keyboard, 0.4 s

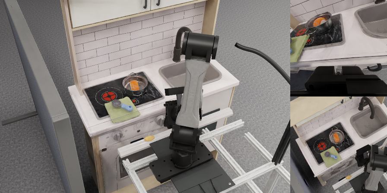R 88 914 854, -46 61 64, 88 22 43, 0. Camera 847, 1 67 74, 100 -1 0

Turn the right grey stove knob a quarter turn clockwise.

-
